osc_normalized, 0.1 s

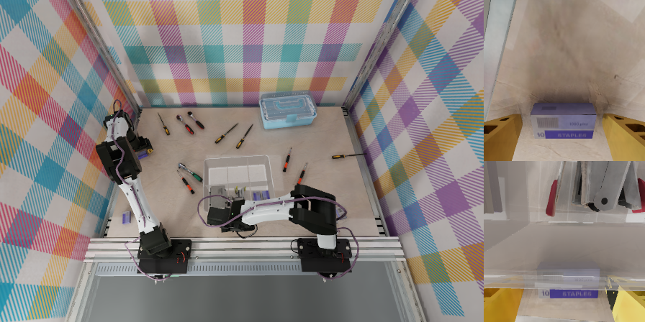R 96 28 18, 22 2 -98, 10 -99 0, 73. L 433 495 16, -1 -1 -100, 47 -88 0, 73. Camera -162 6 950, 51 0 -86, 0 -100 -1

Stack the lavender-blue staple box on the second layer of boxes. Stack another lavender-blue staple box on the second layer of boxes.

[0.000, 0.000, 0.000, -0.001, 0.002, 0.004, -0.51, 0.000, 0.000, 0.000, 0.000, 0.000, 0.000, -0.51]
